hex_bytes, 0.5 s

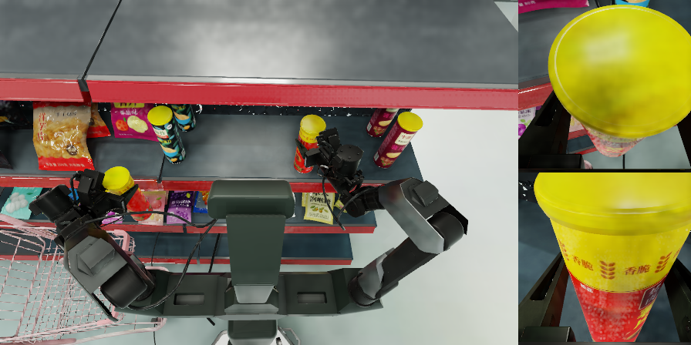R 163 661 524, -37 18 91, 92 0 38, 67. L -364 697 383, 25 41 88, 96 -1 -27, 67. Camera 828, 2 85 52, 100 -2 0

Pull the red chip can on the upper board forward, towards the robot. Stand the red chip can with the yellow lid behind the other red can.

80080080080080080078DA41A8A8D65887E28D2792
